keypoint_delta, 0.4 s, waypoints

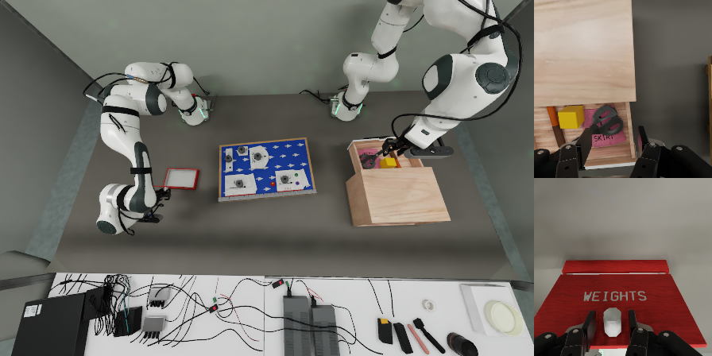R -587 908 258, 2 79 61, -100 -1 5, 38. L 468 658 329, 0 100 0, -100 0 1, 53. Camera 1054, -4 94 33, 100 4 0

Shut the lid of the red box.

R499503498494497502507498502 L501500500504501499495501500
